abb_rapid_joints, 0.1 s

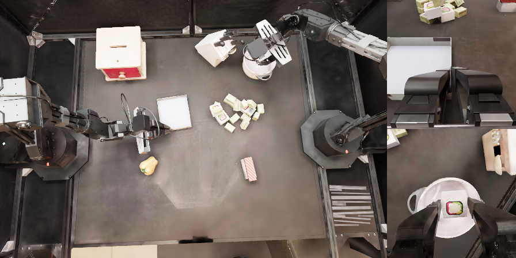R joints -56 1 27 19 53 -99, 275 -220 95, -3 32 -95, 85 51 15, 36. L joints 10 14 66 4 -53 1, 54 95 27, 10 -90 -43, -99 -11 1, 1. Camera -146 15 917, 22 -1 -98, -4 -100 0
T_ROB_R: MoveAbsJ [-55.7,1.1,26.7,18.8,53.0,-98.6], vmax, fine, tool0;
T_ROB_R: g_MoveTo 36.0;
T_ROB_L: MoveAbsJ [9.8,13.8,66.0,4.2,-53.2,0.7], vmax, fine, tool0;
T_ROB_L: g_MoveTo 0.5;

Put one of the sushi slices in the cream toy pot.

T_ROB_R: MoveAbsJ [-55.4,4.0,26.4,18.8,52.8,-98.3], vmax, fine, tool0;
T_ROB_R: g_MoveTo 25.1;
T_ROB_L: g_MoveTo 0.0;
